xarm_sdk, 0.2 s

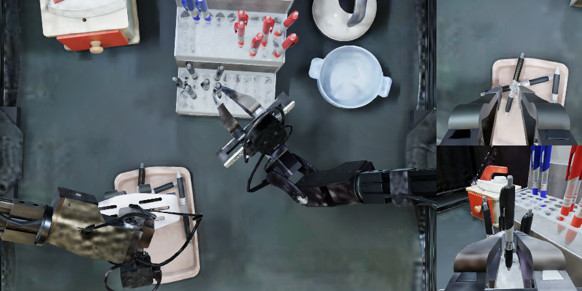R 102 -9 140, 73 67 -14, 68 -74 2, 9. L -69 147 92, 15 16 -97, 16 -98 -14, 16. Camera 1 1 852, 2 -1 -100, 1 -100 1
right.set_servo_cartesian([102.1, -8.8, 140.0, 172.9, -81.7, 49.6])
right.set_gripper_position(123)
left.set_servo_cartesian([-68.8, 147.2, 91.8, -172.1, -10.2, 8.0])
left.set_gripper_position(224)

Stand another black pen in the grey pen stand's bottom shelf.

right.set_servo_cartesian([102.0, -5.3, 144.0, 178.0, -82.2, 44.4])
right.set_gripper_position(0)
left.set_servo_cartesian([-83.9, 108.9, 85.8, -172.3, -10.2, 8.7])
left.set_gripper_position(211)
